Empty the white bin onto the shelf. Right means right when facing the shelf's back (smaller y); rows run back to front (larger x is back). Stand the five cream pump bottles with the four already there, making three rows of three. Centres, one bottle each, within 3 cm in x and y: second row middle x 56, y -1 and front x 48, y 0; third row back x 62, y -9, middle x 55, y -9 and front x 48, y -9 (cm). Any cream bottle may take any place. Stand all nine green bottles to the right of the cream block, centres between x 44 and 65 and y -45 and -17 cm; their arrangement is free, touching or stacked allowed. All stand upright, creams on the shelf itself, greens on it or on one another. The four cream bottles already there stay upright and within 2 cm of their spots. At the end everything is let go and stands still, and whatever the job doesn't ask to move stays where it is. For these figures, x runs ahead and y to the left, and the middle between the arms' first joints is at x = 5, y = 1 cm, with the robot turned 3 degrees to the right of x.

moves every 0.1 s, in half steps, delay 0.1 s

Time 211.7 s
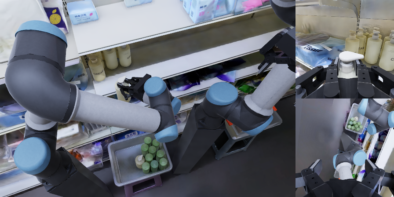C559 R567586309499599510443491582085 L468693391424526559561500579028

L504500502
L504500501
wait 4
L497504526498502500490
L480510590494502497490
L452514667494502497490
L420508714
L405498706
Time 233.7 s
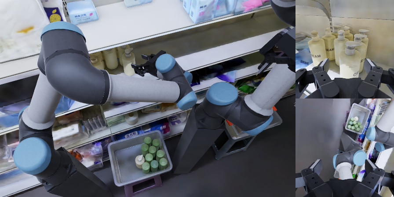C559 R567586309499599510443491582085 L489695417432528567570501571070

L510504471
hold
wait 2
L507512495
L531538482500506502500
L564578458500514502500
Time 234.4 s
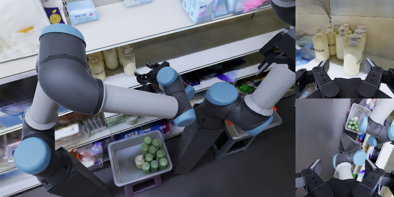C559 R567586309499599510443491582085 L492697412434528570573500569070

L596622430498522500500
L613662402498526500500
L621696374498530500500
L614726347500536502500
L599746325500540502500
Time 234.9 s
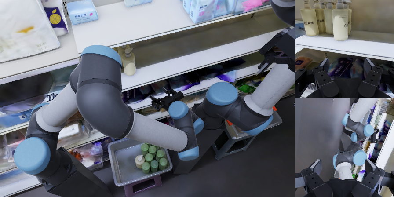C559 R567586309499599510443491582085 L517733389451529582585499552070

L553662384500526502500
L534670377500526500500
L518696357498532500500
L512674373500530502500
L489668382500530502500
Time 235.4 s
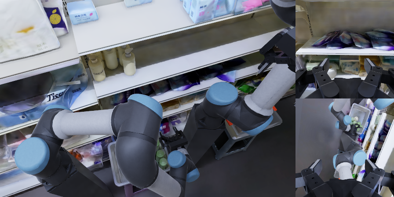C559 R567586309499599510443491582085 L526778356473530592596500528070

L466686375500534500500
L438746341498546500500
L416724370498544502500
L402700401500540502500
L396672432500538502500
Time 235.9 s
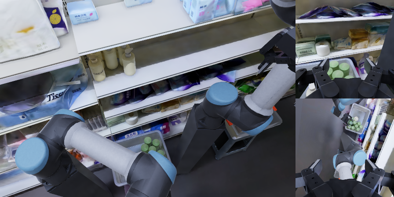C559 R567586309499599510443491582085 L513823328502531595600499499070

L399644457500534502500
L408616478500530502500
L422590494502524502500
L441562503500518500500
L463536505500512500500
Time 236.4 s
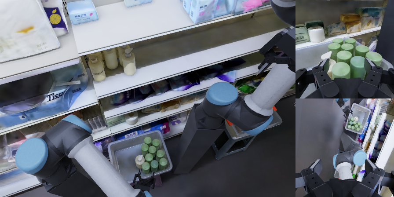C559 R567586309499599510443491582085 L495848322523531592597500476070

L481516504
L493506505
L495502505
L495502505
L496502503
L496502503
hold
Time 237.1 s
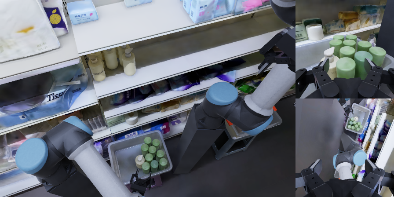C559 R567586309499599510443491582085 L493850322525531592597499474070

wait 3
L499510504500504500500
L501520508500508500500
L502528512500512500500
L503528510500512500500
L503530510500514500500
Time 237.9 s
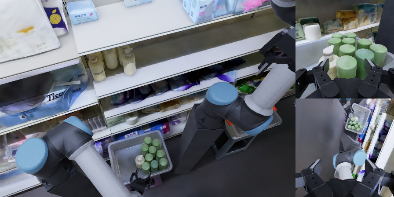C559 R567586309499599510443491582085 L492854324530531590595500468070

L503530508500514500500
L505528511500512500500
L507526511500510500500
L508522515500508500500
L508518515500508500500
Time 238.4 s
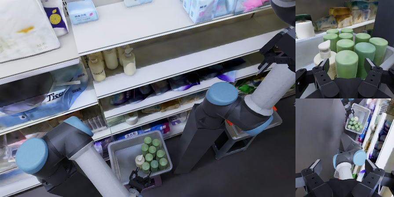C559 R567586309499599510443491582085 L493860327538531587592500460070

L510512517
L510510517
L510506519
L510506517
L510504515
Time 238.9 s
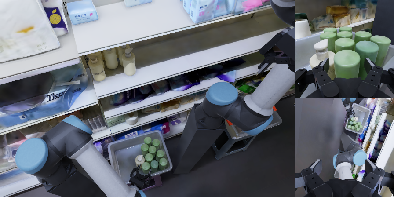C559 R567586309499599510443491582085 L495862331540531586591500458070

L509502511
L505500507500502500460
L504500502500502500460
L502500500500500500460
L502500498500500500460
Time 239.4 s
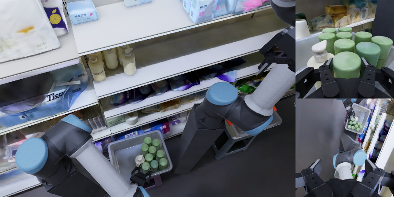C559 R567586309499599510443491582085 L496863333540531586590500457051

L502500498500500500460
L502500498500500498460
L502500498500500498460
hold
hold
